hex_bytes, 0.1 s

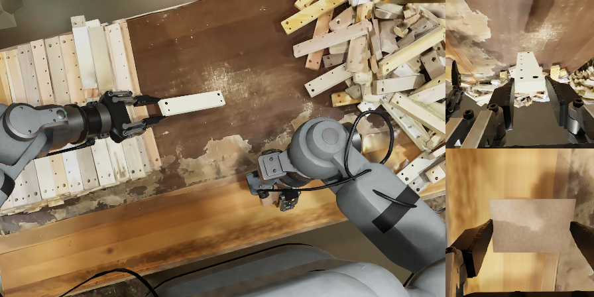R 96 1211 120, -17 98 -7, -30 1 95, 75. L -119 1108 255, 73 62 29, -36 0 93, 30. Camera 1257, 0 99 16, 100 0 0

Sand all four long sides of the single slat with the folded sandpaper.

7EF8977CC7EF85C7EDA7A80E7F2840800800800FFF
